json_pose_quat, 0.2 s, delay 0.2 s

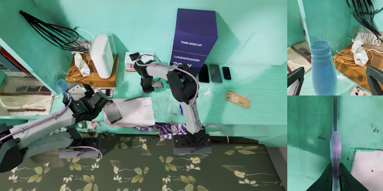R 325 -76 25, -3 -1 -100, -99 -17 3, 9. L 232 302 226, 77 63 -10, 63 -78 0, 89. Camera -156 -25 875, 47 -3 -88, -3 -100 1
{"right": {"position": [0.325, -0.076, 0.025], "rotation": [0.011, 0.764, -0.645, -0.007], "gripper": 0.009}, "left": {"position": [0.232, 0.302, 0.226], "rotation": [0.222, -0.699, -0.249, -0.632], "gripper": 0.089}}

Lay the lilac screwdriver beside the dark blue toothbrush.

{"right": {"position": [0.326, -0.076, 0.052], "rotation": [0.003, 0.764, -0.645, -0.002], "gripper": 0.004}, "left": {"position": [0.232, 0.302, 0.227], "rotation": [0.222, -0.698, -0.250, -0.633]}}
